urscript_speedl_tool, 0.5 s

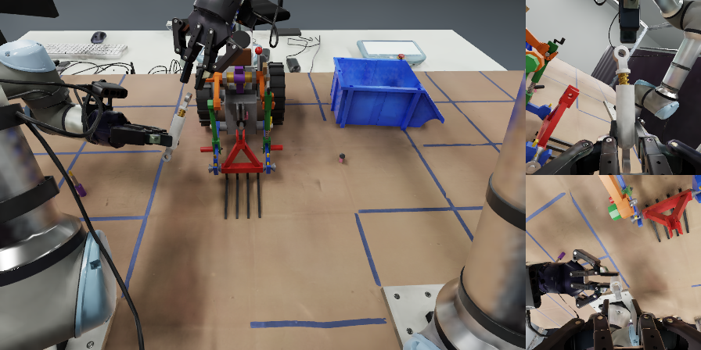R -126 270 525, -38 84 -38, 88 21 -42, 29. L -180 375 479, 96 -2 -28, -25 -54 -81, 21. Camera 562, 1 70 71, 100 -1 0

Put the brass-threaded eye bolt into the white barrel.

speedl(in_tool([0.001, 0.000, 0.000, 0.01, -0.03, -0.16]), a=5) # right
rq_move(173) # right
speedl(in_tool([0.000, 0.000, 0.000, 0.00, 0.00, 0.00]), a=5) # left
rq_move(254) # left
